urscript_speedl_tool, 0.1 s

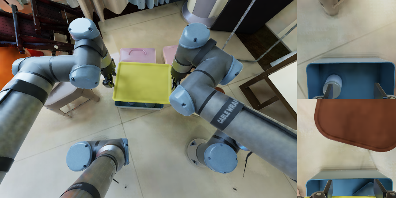R 134 561 273, 1 100 0, -7 0 -100, 63. L -190 561 294, -1 100 0, 7 0 100, 64. Camera 766, 0 95 31, 100 0 0

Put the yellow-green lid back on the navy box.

speedl(in_tool([-0.019, -0.001, 0.003, 0.00, 0.00, 0.00]), a=5) # right
rq_move(70) # right
speedl(in_tool([0.022, 0.001, -0.002, 0.00, 0.00, 0.00]), a=5) # left
rq_move(71) # left
